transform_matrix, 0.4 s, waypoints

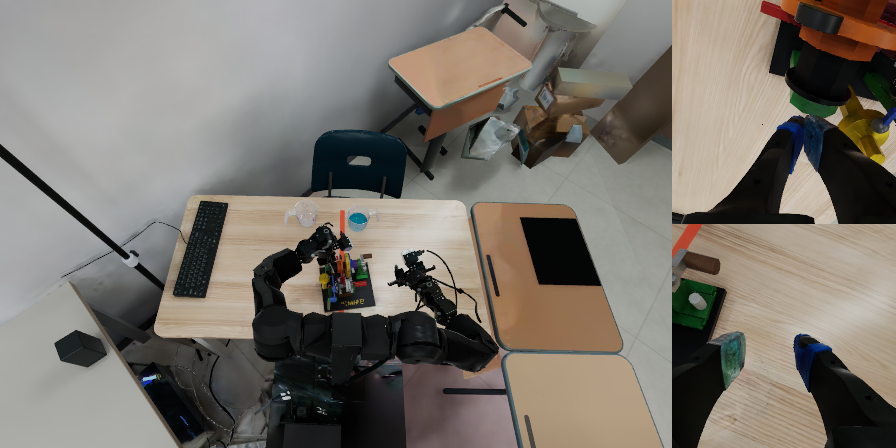R 315 -203 152, 71 25 -66, 38 -92 6, 31. L 329 64 119, 1 0 -100, -91 -40 -1, 0. Camera -172 31 1268, 50 0 -87, 3 -100 2
right matrix: 0.593 0.377 0.712 0.315 0.289 -0.924 0.249 -0.203 0.752 0.058 -0.657 0.152; gripper: 0.031
left matrix: 0.404 -0.915 0.012 0.329 -0.915 -0.404 0.002 0.064 0.003 -0.011 -1.000 0.119; gripper: 0.000

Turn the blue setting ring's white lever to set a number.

right matrix: 0.724 0.192 0.663 0.278 0.032 -0.969 0.246 -0.227 0.689 -0.157 -0.707 0.167; gripper: 0.032
left matrix: 0.417 -0.909 -0.007 0.323 -0.909 -0.417 -0.006 0.064 0.003 0.009 -1.000 0.109
